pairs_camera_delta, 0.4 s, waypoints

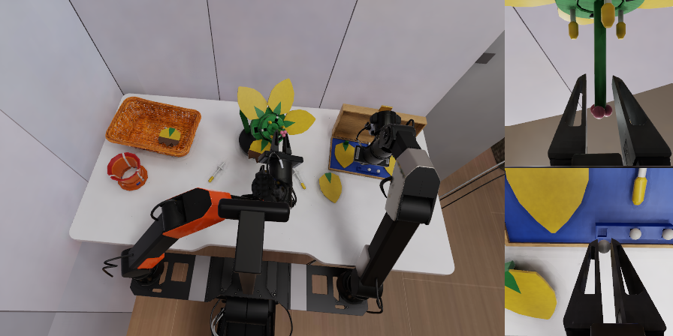R 376 -18 950, 4 24 97, 98 18 -9, 10. L 75 -91 749, 4 -94 35, -94 -15 -30, 20. Camera 889, 1 -46 -89

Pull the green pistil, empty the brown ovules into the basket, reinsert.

R: position x=+0 y=+0 z=+0 grip=-6 | L: position x=+0 y=-2 z=+2 rotation rx=+0.4 ry=-0.1 rz=+0.1 grip=-20
